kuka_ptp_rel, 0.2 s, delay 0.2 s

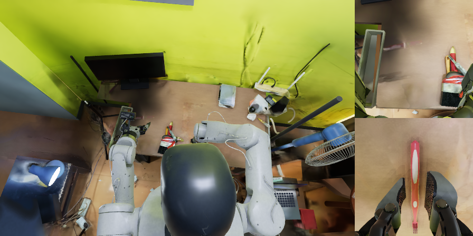R joints 2 -81 -53 -71 -100 -33 -19, 373 -94 21, -10 8 -99, 18 98 6, 24. L joints 89 -85 -92 -126 78 -7 -63, 458 233 284, 81 -14 -57, -16 -99 2, 121. Camera 79 26 1359, 34 0 -94, -4 -100 -1

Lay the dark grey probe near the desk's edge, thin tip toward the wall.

R: PTP_REL {A1 3.34, A2 -1.86, A3 0.67, A4 -1.98, A5 -1.05, A6 -1.23, A7 -1.56}
